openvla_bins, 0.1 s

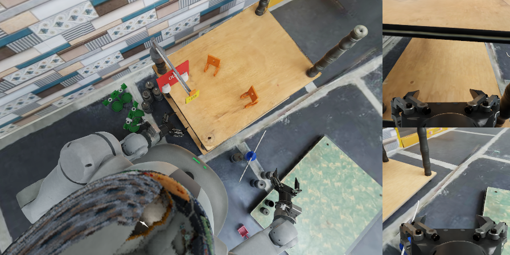R 450 218 994, 36 -60 71, 89 44 -7, 97. L -45 -39 1055, 61 -39 69, 65 74 -16, 97. Camera 1257, 0 -21 -98

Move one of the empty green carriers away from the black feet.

128 128 128 128 128 128 255 124 129 129 127 127 127 255
